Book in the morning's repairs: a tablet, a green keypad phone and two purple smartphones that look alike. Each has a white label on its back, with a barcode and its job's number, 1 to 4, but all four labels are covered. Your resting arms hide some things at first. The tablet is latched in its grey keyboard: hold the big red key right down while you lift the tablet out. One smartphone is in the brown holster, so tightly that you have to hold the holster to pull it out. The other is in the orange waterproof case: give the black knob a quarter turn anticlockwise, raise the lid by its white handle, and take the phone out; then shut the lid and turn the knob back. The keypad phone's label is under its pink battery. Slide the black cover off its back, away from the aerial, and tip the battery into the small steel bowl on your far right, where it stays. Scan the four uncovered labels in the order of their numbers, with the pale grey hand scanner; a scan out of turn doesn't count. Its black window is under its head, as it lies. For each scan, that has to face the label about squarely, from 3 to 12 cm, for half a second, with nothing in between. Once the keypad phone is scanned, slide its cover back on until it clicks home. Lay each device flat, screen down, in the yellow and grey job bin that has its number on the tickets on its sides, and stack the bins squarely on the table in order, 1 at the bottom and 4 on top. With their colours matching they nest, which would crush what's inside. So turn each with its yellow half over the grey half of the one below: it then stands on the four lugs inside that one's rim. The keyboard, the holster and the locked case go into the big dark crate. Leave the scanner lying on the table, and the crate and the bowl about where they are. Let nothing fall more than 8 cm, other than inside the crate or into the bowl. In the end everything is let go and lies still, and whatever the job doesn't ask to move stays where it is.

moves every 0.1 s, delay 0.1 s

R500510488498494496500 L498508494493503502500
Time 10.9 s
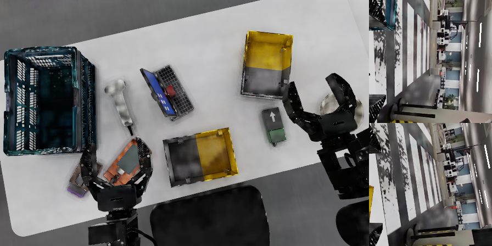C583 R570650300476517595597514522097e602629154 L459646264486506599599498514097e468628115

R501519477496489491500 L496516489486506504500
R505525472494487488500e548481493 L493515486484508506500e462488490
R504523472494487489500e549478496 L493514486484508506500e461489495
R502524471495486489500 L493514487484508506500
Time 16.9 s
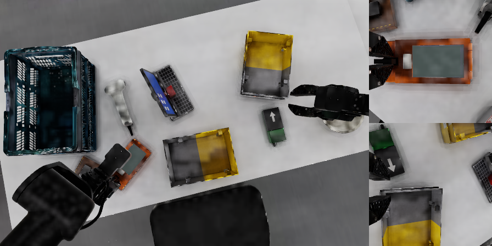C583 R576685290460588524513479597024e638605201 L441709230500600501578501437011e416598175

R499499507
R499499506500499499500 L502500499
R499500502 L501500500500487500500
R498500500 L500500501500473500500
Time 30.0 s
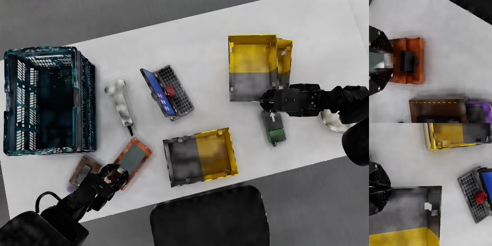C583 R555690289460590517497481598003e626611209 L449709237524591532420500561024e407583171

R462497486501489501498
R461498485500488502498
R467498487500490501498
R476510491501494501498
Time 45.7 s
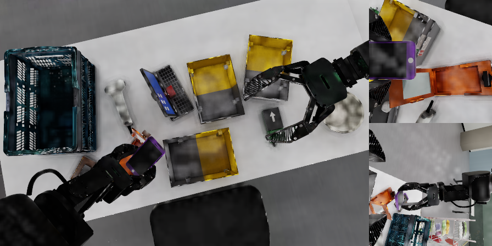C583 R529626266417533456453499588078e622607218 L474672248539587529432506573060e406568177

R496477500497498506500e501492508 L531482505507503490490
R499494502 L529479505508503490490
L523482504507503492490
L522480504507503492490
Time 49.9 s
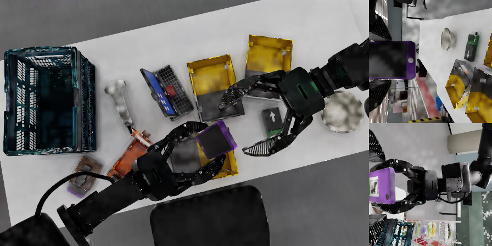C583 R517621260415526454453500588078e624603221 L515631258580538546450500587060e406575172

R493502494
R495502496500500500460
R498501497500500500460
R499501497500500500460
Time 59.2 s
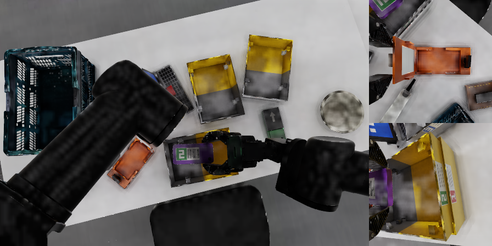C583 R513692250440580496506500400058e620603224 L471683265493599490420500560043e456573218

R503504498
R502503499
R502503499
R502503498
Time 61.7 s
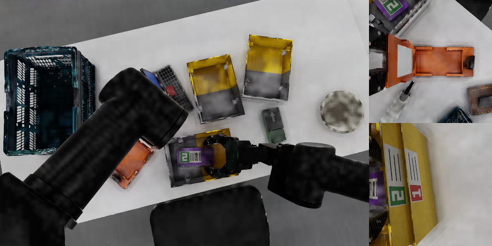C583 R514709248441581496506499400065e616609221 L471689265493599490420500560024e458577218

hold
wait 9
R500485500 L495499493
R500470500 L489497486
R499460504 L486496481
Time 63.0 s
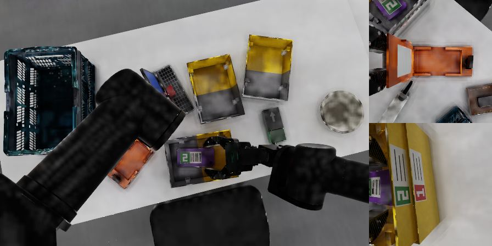C583 R514706247442581495506498400065e617608222 L470688263493599490420500560024e455576217

R499471507 L491498487
R501478507498505502500 L489501484501500499490
R505479506494511503500 L484503478503500498490
R505481507493515504500 L480508473502500498490
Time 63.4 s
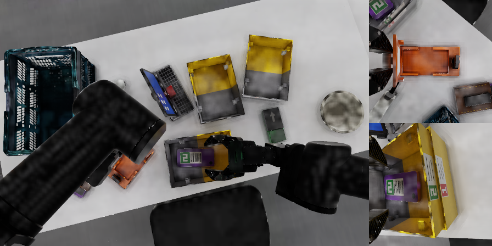C583 R514695248440580495501495400065e621604222 L464688256493599491420500560024e444575213

R505486506492516504500 L484511473502501498490
R505489505491516504500 L488515475502501497490
R506489506492517504500 L487519475502500497490
R506489506492517504500 L488524478503500497490
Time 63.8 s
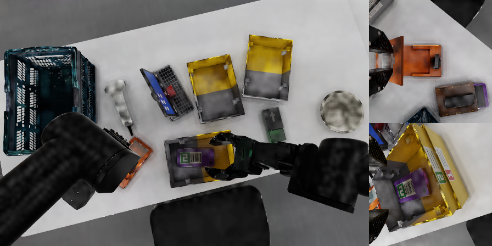C583 R515689249435576500479482404065e625604219 L456693246496600495420500560024e429577204

R507489505491516504500 L490527480502500498490
R505493505495510503500 L496517488e494505493
R505494506496509502500 L498516492501501498490
R504493504494511503500 L497518495
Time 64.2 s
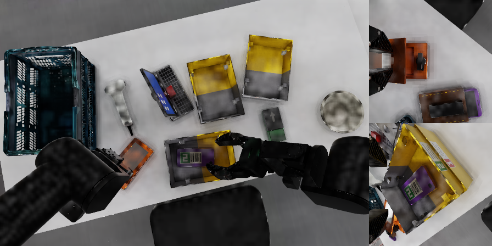C583 R517686250432573505463471412065e629604215 L452702240498600497420500560024e424581198

R505493505495510503500 L496518492
R505493505494512503500 L499516494501499499490
R505492505493514503500 L500513498
R505494504495510502500 L500509498
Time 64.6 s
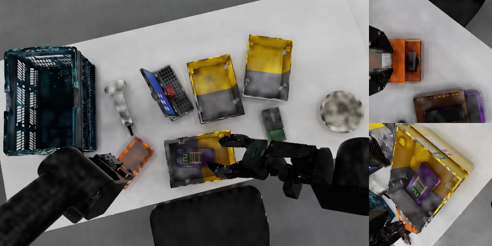C583 R518683251430571509450461423065e631605212 L450708238499600499420500560024e423583196

R505495504495510502500 L501504499500500499520
R504493505494512503500 L502501501500500499520
R504494504495511503500 L502500501500500500517
R505494504495510502500 L501500501500500500507
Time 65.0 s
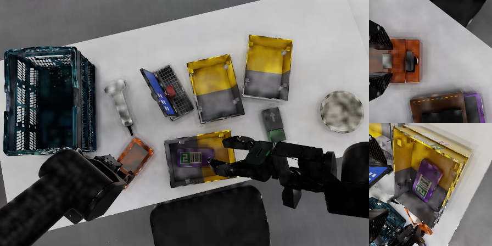C583 R519681252429569514441452435065e633605209 L450710238500600500420500560038e423584195

R505494504494510502500 L502500501
R505493505495511503500 L502500501
R504496504497507502500 L502500501
R503499501
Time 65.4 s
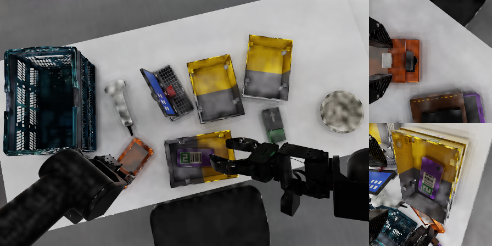C583 R520678252429568518435446448065e635605206 L450710238500600499420500560042e423584195

R502499503
R502500502
R502500502
R502500502
R502500502
hold
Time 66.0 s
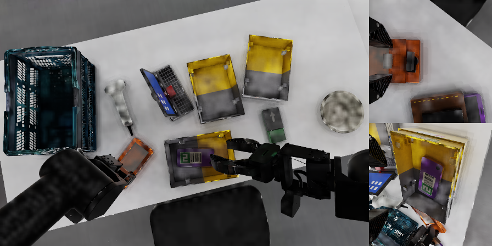C583 R520678253429568519434445449065e636604206 L450710238500600500420500560042e423584196

hold
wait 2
R502495502496507501500 L499486499500497500500
R504490504492514503500 L499472498500494500500
R505488503491516505500 L496475501501488500500
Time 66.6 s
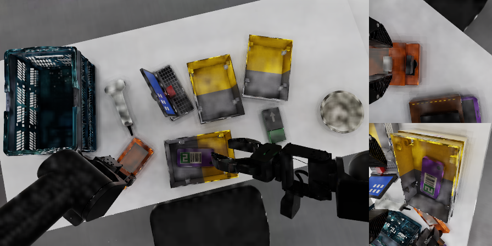C583 R521677254430568521431442456065e637604205 L451707236500600499418501558042e422583195

R505489501491516504500 L497487501501483500500
R505490501491516504500 L495495497500482500500
R504489501491516505500 L494496497500482501500
R505491501491516504500 L494496498501481501500
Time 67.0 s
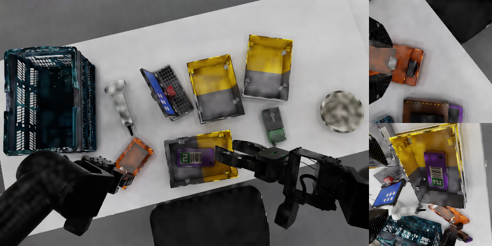C583 R523672255431567529428434481065e639604200 L450701236500600499407501537042e418582191

R504490500491516504500 L496497497501481500500
R503489500490514505500 L495497495500481500500
R502489500489513507500 L495496495500482500500
R503489502487511508500 L495496496500482500500
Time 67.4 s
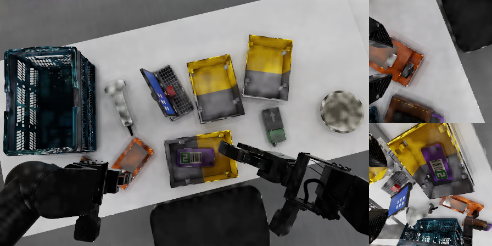C583 R525668256434567535431428507065e641604195 L449700235500600500401500510042e415583186

R503490501486509509500 L496496495500481500500
R505489505487509509506 L496496495500481500494
R505489504486509509506 L496496495500482500494
R506489504486509509508 L496496495500482501487
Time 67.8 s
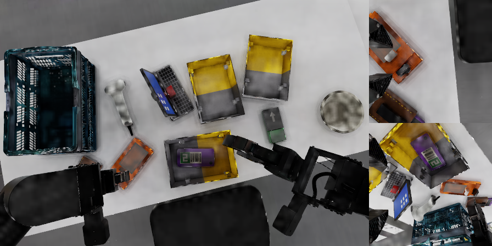C583 R526664257430565530443424532068e643603194 L447698234500600500402500482040e412584180

R506489505487509509505 L496496495500482500490
R506490505486509509505 L497496494500482500488
R506490505486509509500 L496496494500482500492e494505482
R507490505487509509500 L498496494500482500495e495506482
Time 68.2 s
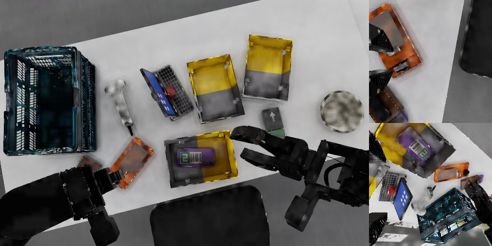C583 R528659258425561526459427555075e644601192 L446696232500600500410500457027e409584174

R507490504487508509500 L498497495500482500500
R505495504492505505500 L500498496500489500500
R504496504493505504500 L498498496499490500500
R503494502490506506500 L497497497499488500500
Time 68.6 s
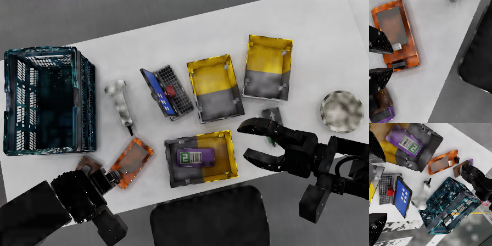C583 R530655259421557524473433569076e645600191 L445695231500600500421500438023e408586168

R503495502491506506500 L497497497500489500500
R503496502492506506500 L498497496500489500500
R502495502491506507500 L498497496500488500500
R503494503490506506500 L498497496500488500500
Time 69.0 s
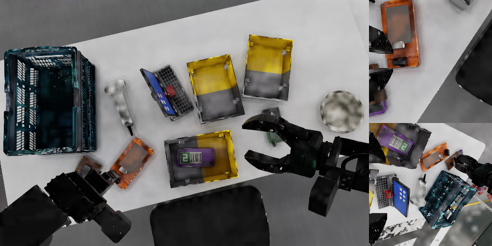C583 R531653259418553523484441579076e646600189 L444694230500600500433500426023e407586166

R503497503494503503500 L499498496500493500500
L499499498
hold
hold
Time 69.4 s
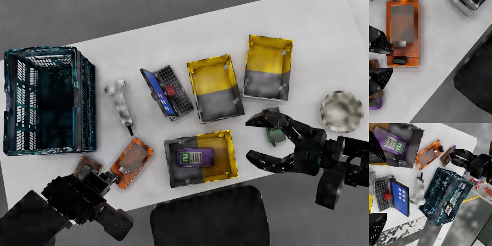C583 R532652260417552523489446584076e646600188 L444693230500600500440500420023e406586164

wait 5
R501496501494504504500 L500515500
R503492502489507508500 L501529500
R503495502492505505500 L502525497
R504496502492506505500 L502522497
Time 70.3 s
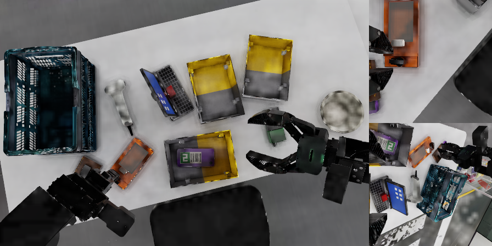C583 R532650261415548522497454589076e646601187 L444699230500600501440500420023e408588166

R504494501489507507500 L501521500
R503495501492505505500 L502519498
R503493501491506506500 L501515498
R503491501488507508500 L502514499
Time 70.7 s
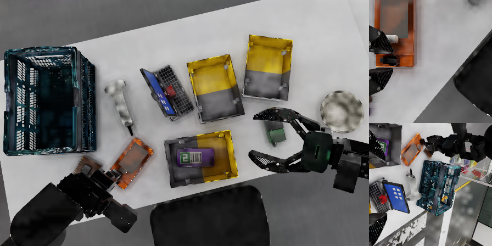C583 R533647262413544524509466594076e646601184 L444706230500600500440500420023e410592168

R503495501492505505500 L501510498
R503495501492505505500 L501504499500500500487
R503494500491505506500 L501501500500500500487
R503494501492505505500 L502501500500500500490
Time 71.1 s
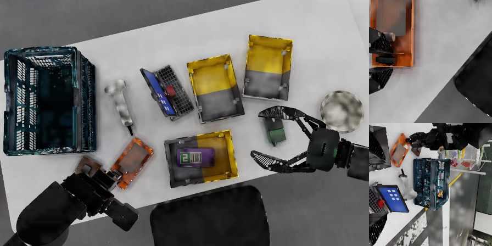C583 R535644263411539525519481596076e646602182 L443709229500600500440500420017e411593168

R503494501491505505500 L502501500500509500500
R503493501491506506500 L502501500500518500500
R503494502491506506500 L500500502500521500500
R502497500494503504500 L499499502500513500500
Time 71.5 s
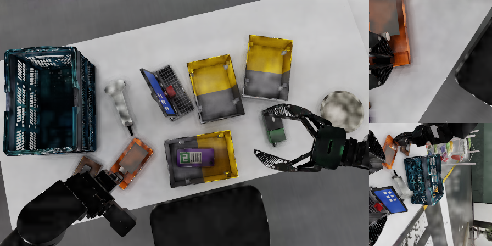C583 R536642263410535527527496596076e645603180 L444710229500600500427500431010e411592170

L499499502500517500500
L500500502500528500500
L499500502500532500500
L499499502500532500500e506497515
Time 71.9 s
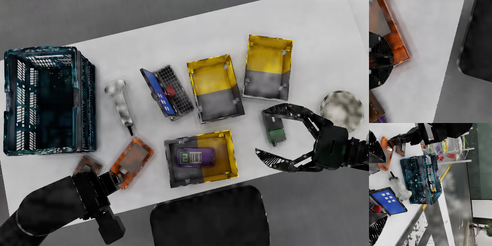C583 R536641264410534528529500596076e645604179 L444710229500600500409500459010e412591175

L499499502500532500500e506497514
L500499503501531500500
L501498503501531500500
L502498501500532500500
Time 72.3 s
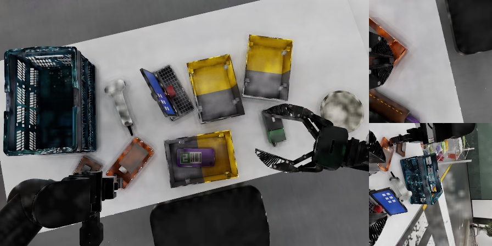C583 R536641263410534527529500596076e645603178 L444710229500600500400500504010e414589180

L502498501499532500500
L503498501499532500500
L503498501500533500500
L503499500500533500500
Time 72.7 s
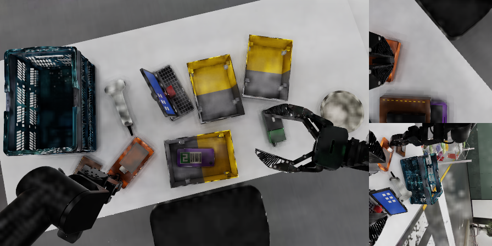C583 R536641263410534527529500596076e645603178 L443710229500600500413500549010e416586186

L502499499500519500512
L503499499500505499512
L501500500500500499510
hold
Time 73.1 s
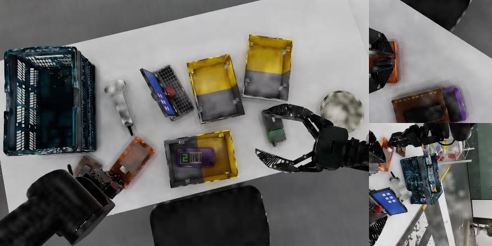C583 R536641263410534527529500596076e645603178 L444710229500600500426500567020e416583188

hold
hold
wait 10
L506484508500499500500
L512469515500497500500
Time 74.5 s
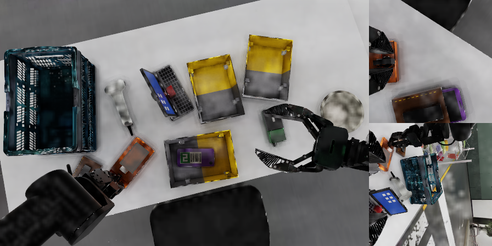C583 R536641263410534527529500596076e645603178 L444709229500600499426501567022e417583188

L516475524501497500540
L516490522501497500540
L512498516500497500540
L509499512500498500540
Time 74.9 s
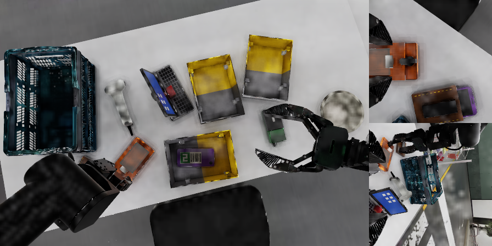C583 R536641263410534527529500596076e645603178 L449701236500600500423500563056e419581192

L508499509500499500534
L507499507500499500522
L506500506500499500510
L506500506
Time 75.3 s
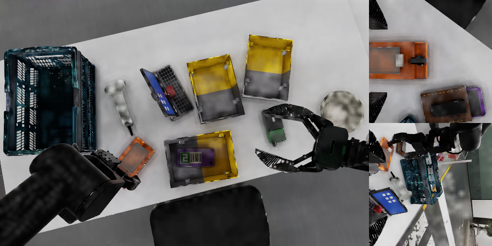C583 R536641263410534527529500596076e645603178 L452701240500600500421500562093e421581195

L507500505500499500500
L507500505
L505500503
L503500501
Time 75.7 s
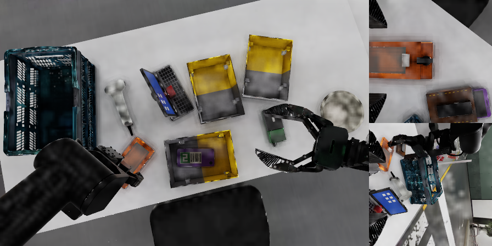C583 R536641263410534527529500596076e645603178 L453701242500600500421500561095e423582197

L502500500
L502500500
L502500499
L502500499
L502500499
L502501499
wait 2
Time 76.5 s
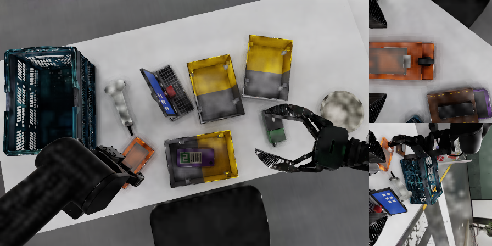C583 R536641263410534527529500596076e645603178 L454701242500600500421500561095e424582197

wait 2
L500515501
L501527501
L500528497
L498523497
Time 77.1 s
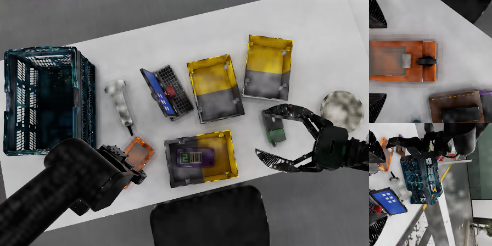C583 R536641263410534527529500596076e645603178 L455707243500600500421500561095e426585198

L498519499
L499516499
L499513499
L499511499
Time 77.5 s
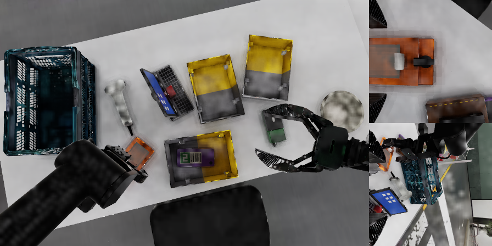C583 R536641263410534527529500596076e645603178 L455714243500600500421500561095e429589199

L498507498
L499506499
L499507500
L499509499
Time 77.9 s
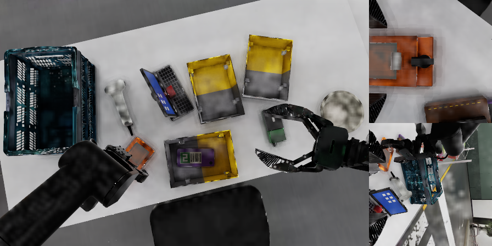C583 R536641263410534527529500596076e645603178 L455717243500600500421500561095e431591199

L499509498
L499506499
L499503499500501500460
L498501500500501500460
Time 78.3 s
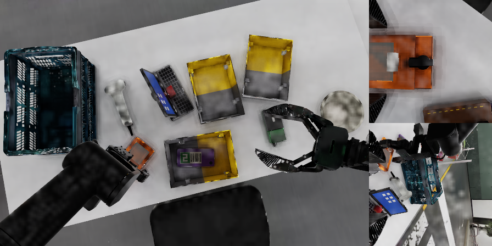C583 R536641263410534527529500596076e645603178 L455719243500600500421500561092e432592199

L499500499499500500460
L498500499500500501460
L498500499500500501460
L499500499500500500460
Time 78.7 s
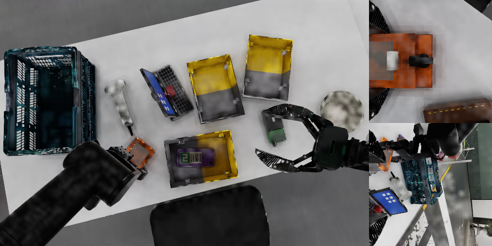C583 R536641263410534527529500596076e645603178 L455719243500600500421500561077e432592199

hold
hold
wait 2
L499483500
L499466501
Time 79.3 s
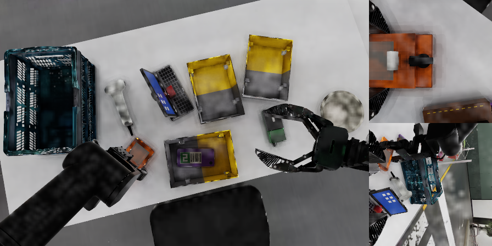C583 R536641263410534527529500596076e645603178 L454719242500600499421500561077e431591199

L499450508503499500490
L499442511506497500490
L497438510507497500490
L498437510508497499490
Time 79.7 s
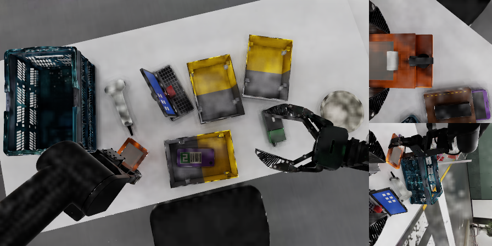C583 R536641263410534527529500596076e645603178 L452700242498600503419497559077e422582195

L498437511508497499490
L496438511508497500490
L496438511508497500490
L496437510508497500490
